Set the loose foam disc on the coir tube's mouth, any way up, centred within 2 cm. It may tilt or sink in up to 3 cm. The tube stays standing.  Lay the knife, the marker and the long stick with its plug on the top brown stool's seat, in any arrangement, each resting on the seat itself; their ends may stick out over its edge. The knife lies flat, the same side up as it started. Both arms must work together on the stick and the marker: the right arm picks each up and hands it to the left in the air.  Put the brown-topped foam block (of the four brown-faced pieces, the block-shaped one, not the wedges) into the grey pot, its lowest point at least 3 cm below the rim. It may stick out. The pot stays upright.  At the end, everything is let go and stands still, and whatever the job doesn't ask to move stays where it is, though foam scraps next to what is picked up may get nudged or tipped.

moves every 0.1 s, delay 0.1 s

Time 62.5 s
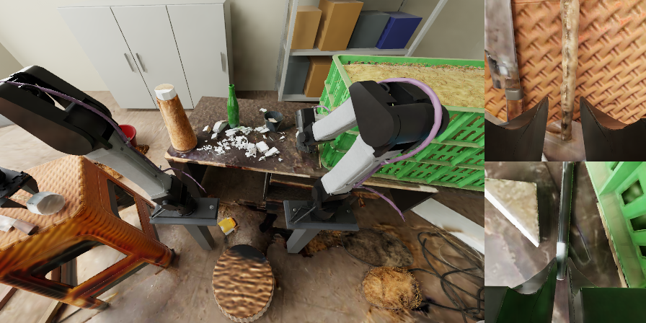C550 R573639385544565563585492448010 L351604303466594506521501598033

R499500501500499500491
R496497498
R493494495
R492489495
R492485497
R494486502503500501491
R495487507505501501491
R495487510506501501491
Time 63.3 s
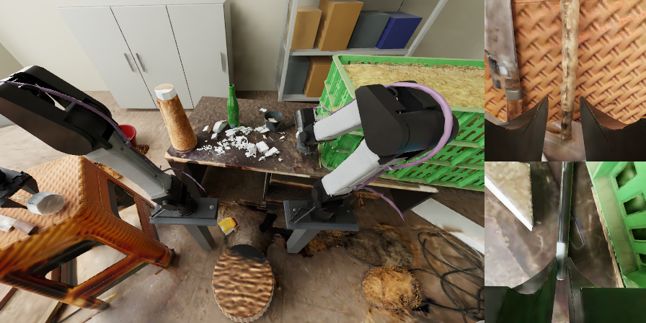C550 R572638380543568559586490449010 L351604303466594506521501598033

R495487510505501501491
R496487509505500500491
R496487510505500500491
R497488510505500500491
R498490509505501500491
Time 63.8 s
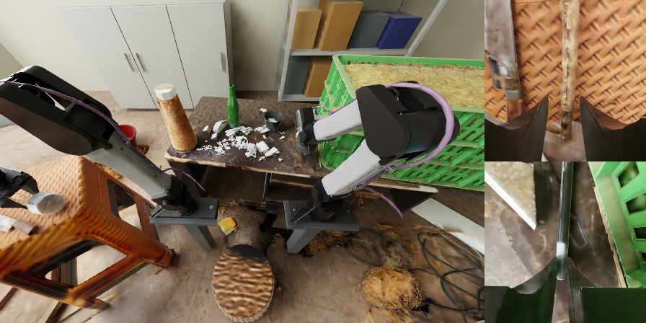C550 R571638381543567560586491449010 L351604303466594506521501598033

R500493506503501499491
R501496503
R501497502
R501498501
hold
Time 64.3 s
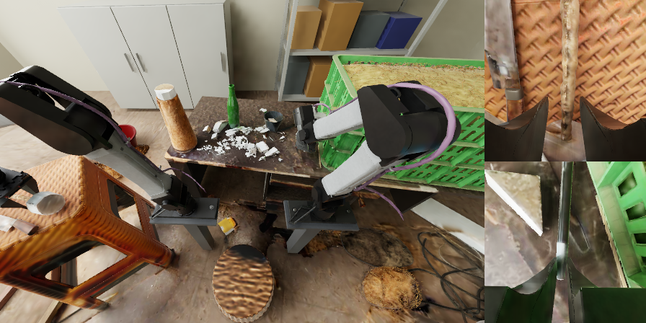C550 R571636383544566562585492449010 L351604303466594506521501598033

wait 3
R498490501 L498490500
R497481502 L497480499
R489464501503497504491 L493467499
R481453500505495507491 L491464499
R462457493509489515491 L504464515502507499500
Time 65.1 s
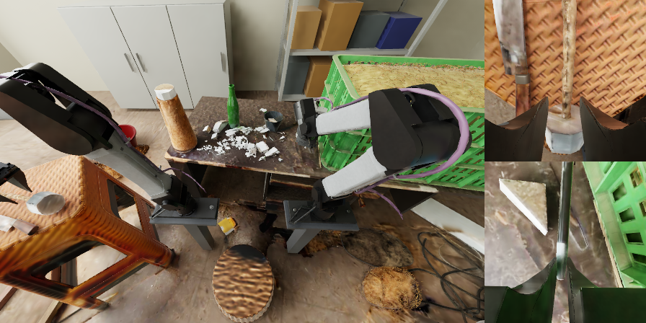C550 R569627382543565563586492450010 L351593303464593506521502598033

R444466489512483523491 L518467530504513496500
R431477482510478528491 L537475546506519495519
R425484479506476530491 L546477554508522498518
R420489480501475530491 L560485553510522497510
R417489482498475529491 L570492551511521494500
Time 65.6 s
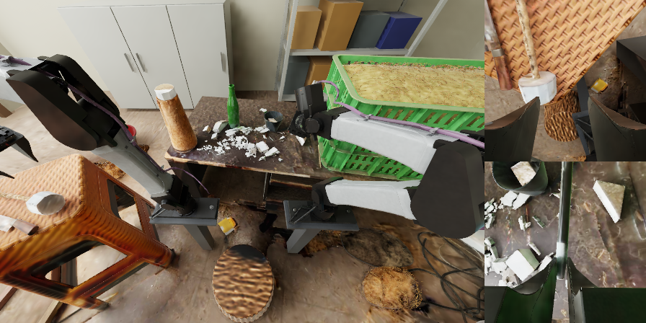C550 R546607380507556583593527474010 L363578316468593516537497593051

R414483486497475529491 L573502549511520492500
R412472491498476530491 L573509549512519490500
R413469492496476530491 L574513548512518489500
R415472490494476528491 L574513548511517488500
R431481490494479523491 L575512548510517486500
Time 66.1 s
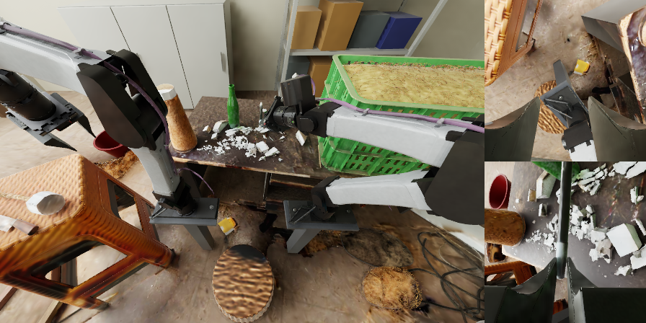C550 R513595378462545580580561504010 L393576334479592534560484578051

R445487490493482518491 L576511548509515485500
R468498491493488510491 L576509546508514484500
R481503492494492505491 L578507543507513483500
R490505494496494502491 L578504541506513482500
R492505496497495501491 L579502539505513480500
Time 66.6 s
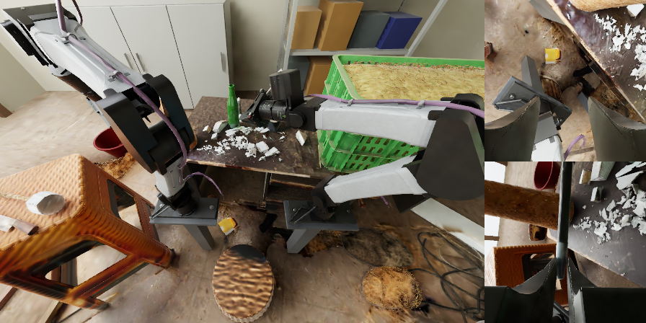C550 R498589377443539572566574512010 L425577353501588547578470555051

R493505496497496500491 L580502537504512478500
R494506497497497500491 L581502536502512477500
R495505498498497500491 L580504538502512474500
R497504498 L578507540501513473500
R499502499 L574516541499514472500
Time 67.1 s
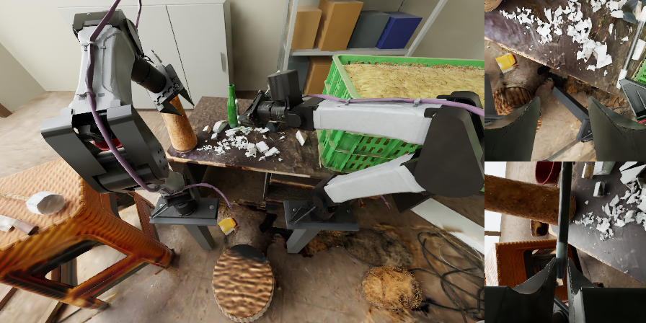C550 R496590376440540570565575513010 L456574370531576557582448525051

L572524543498516472500
L562533532495513477500
L554539520493510481500
L546540507490506488500
L541542501489503493500
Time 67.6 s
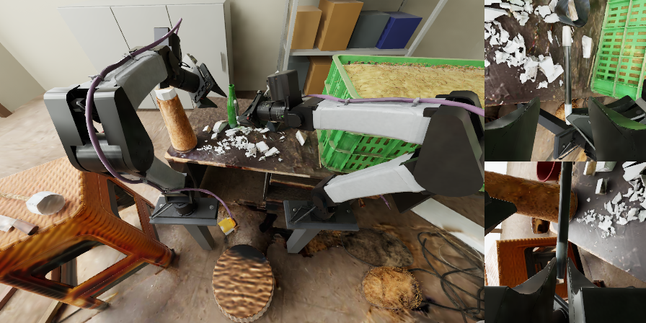C550 R496590376439540569564576513010 L481580388559558556569427502051

L534542499489500496500
L528542501489498498500
L515535501489497500500
L507529500490497501500
L501522500492497501500
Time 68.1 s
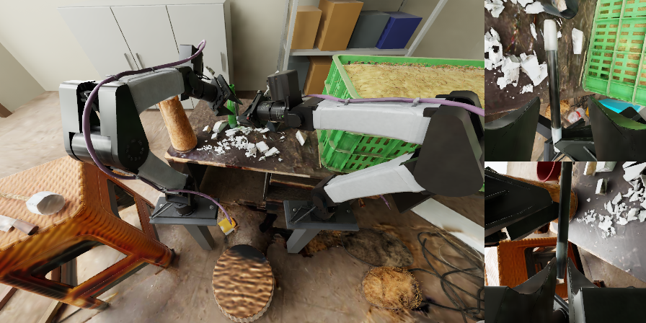C550 R496590376439540569564576513010 L493587388564556552564424503051

L501520500493499501500
L501520499493499501500
L501520499494500501500
L501517499495500501500
L501510499497500501500
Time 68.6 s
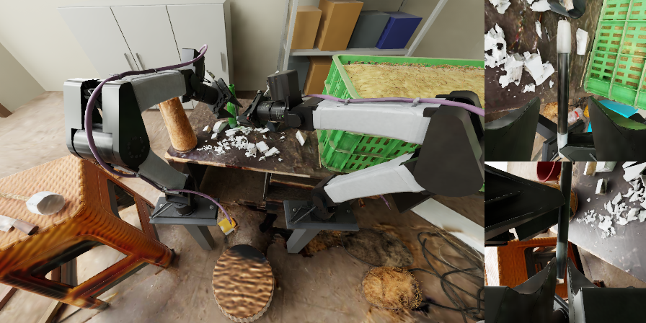C550 R496590376439540569564575513010 L493591389563559551565424507051

L501503499
hold
hold
hold
L502500500500500500460
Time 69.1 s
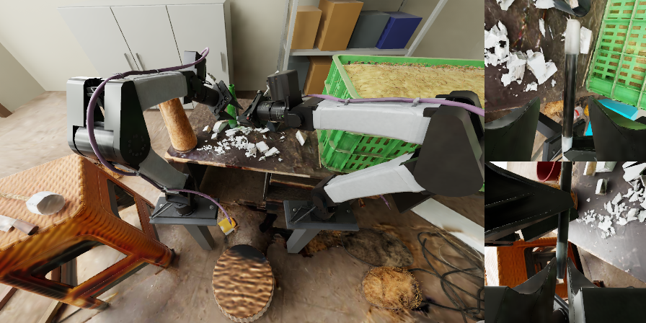C550 R496590376439540569564575513010 L493593388563560550565425509051

L505499501500500500460
L504499501500500500466
L501500501499500500487
L500500501500500500490
L500499501500500500490
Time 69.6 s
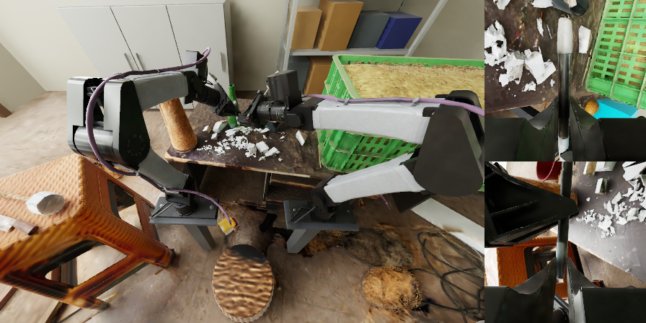C550 R496590376439540569564575513010 L494592388563559550565424508011

L500499501500500500490
hold
R500500499500500500527
R500500499500500500527
R500500499500500500521
R501500500 L500497501
R508495497 L489496499
R514490494 L477496497
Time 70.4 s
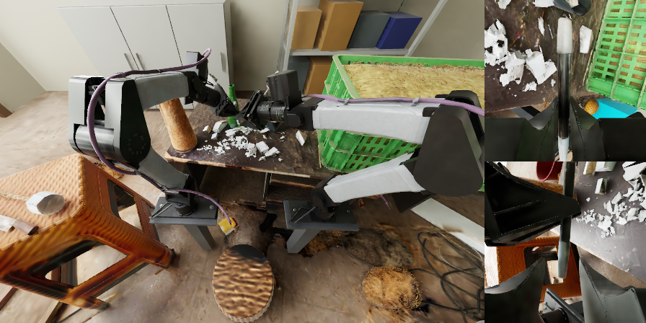C550 R496590375439540569564575513035 L494593388563560549565425509011

R525480488 L462485484501496506490
R533472486 L451471472504493512490
R529470487 L444458465509490518490
R521468490503498502500 L436454468513488523490
R509475494503497502500 L428470469509485525490
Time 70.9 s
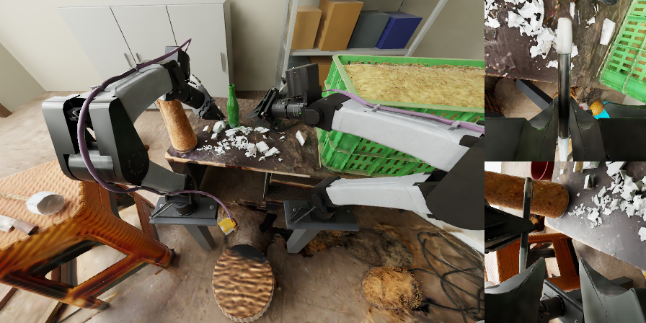C550 R507585371442543569566574510035 L478588376550571549572434522011

R503483497503498502500 L422483472505484525490
R500488499502498501500 L418495475501483523490
R500490500 L417499476499484521490
R500490500 L418501475498485518490
R500490501 L420502475497487515490
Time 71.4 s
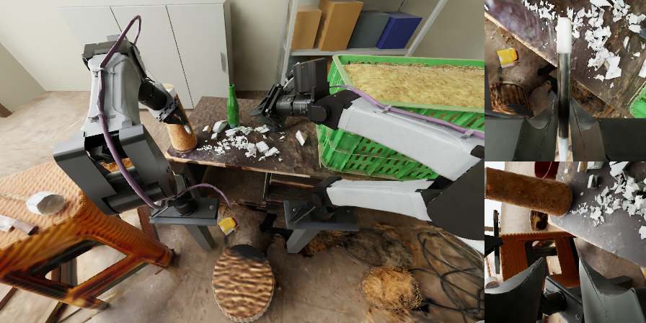C550 R509582369440541569565575512035 L446584363514582556575454547011

R500491501 L422503474497489513490
R500495501 L424504473496490510490
R500498500 L426504472495490509490
L427504472495490508490
L426504471494490508490
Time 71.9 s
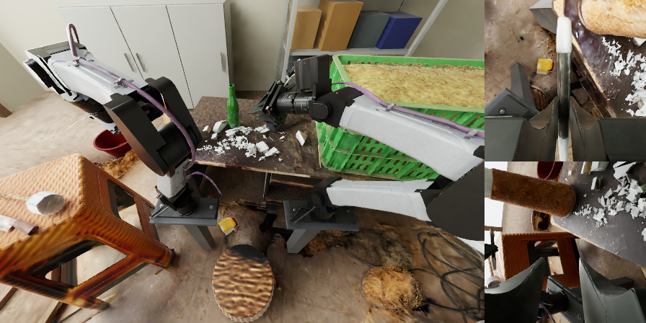C550 R509580369439540569565575513035 L413588351491587548563467571011

L422505469492489509490
L422506467490488508490
L422506465489487508490
L422505464488485508490
L422505463488484507490
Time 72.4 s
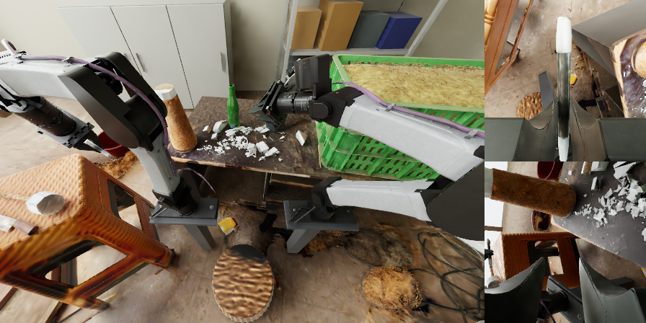C550 R509580369439540569565575513035 L381592340477591535549480585011

L422505462488483507490
L422505461489482507490
L428509462490481507490
L434513463491481507490
L457518472493486505490
